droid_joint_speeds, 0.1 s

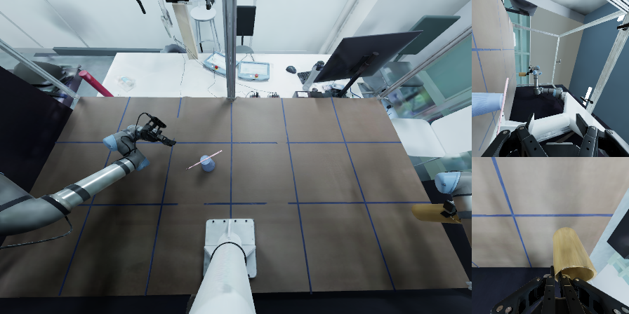R joints 100 -108 96 -127 119 -36, 142 -963 198, -57 1 -82, -2 -100 1, 9. L joints -50 -116 -53 -103 -241 29, 508 293 244, -34 -87 35, 12 33 94, 87. Camera 191 -23 818, 35 -2 -94, -2 -100 1

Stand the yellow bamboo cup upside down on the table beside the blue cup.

[0.02, 0.01, 0.01, -0.03, -0.02, -0.02, 1.00, 0.00, 0.00, 0.00, 0.00, 0.00, 0.00, 0.00]
